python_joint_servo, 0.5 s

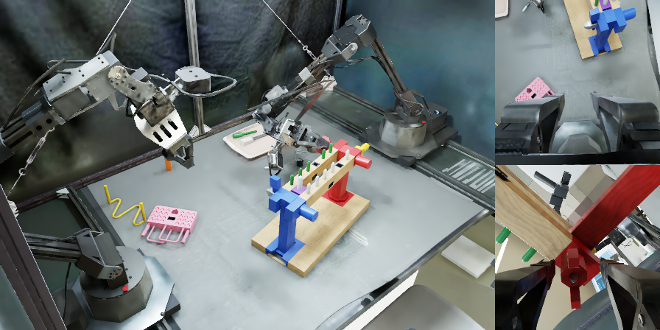R joints -28 36 6 60 115 -3, -11 -117 152, -98 -19 -4, 17 -72 -68, 42. L joints -6 -50 28 1 85 -1, -11 295 304, -3 -46 -89, -100 9 -1, 29. Camera -573 586 755, 63 -49 -60, -62 -79 0
right.servo_j([-0.487, 0.626, 0.106, 1.055, 2.005, -0.055])
right.gripper.move(0.042)
left.servo_j([-0.101, -0.880, 0.486, 0.010, 1.486, -0.016])
left.gripper.move(0.029)

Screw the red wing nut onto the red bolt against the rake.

right.servo_j([-0.490, 0.636, 0.090, 1.073, 2.018, -0.099])
right.gripper.move(0.000)
